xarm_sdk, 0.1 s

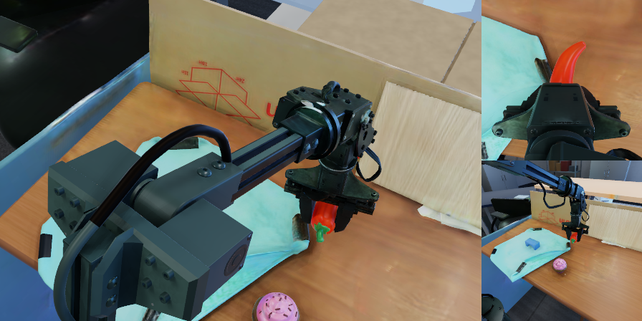R 345 -37 67, -1 1 -100, 24 -97 -1, 25. Camera 3 -141 569, 54 35 -76, 54 -84 0
arm.set_servo_cartesian([345.2, -36.6, 67.0, -179.5, 0.3, 13.9])
arm.set_gripper_position(425)

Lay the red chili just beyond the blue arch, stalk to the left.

arm.set_servo_cartesian([343.8, -15.5, 71.2, -179.5, -0.2, 5.1])
arm.set_gripper_position(252)
